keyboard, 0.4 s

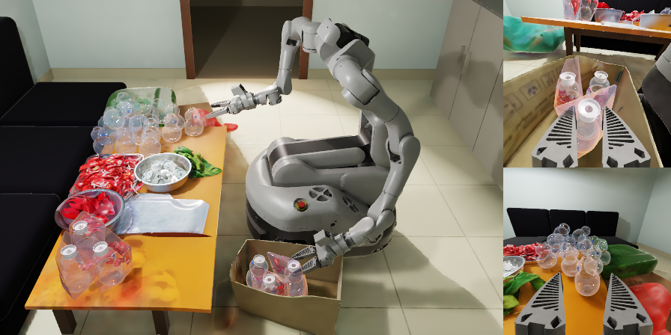R -208 1031 2018, -94 33 13, 13 0 99, 108. L 168 1313 1226, -81 59 0, -6 -9 99, 61. Camera 1470, 0 56 83, 100 0 0

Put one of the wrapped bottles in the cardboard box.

L> z22
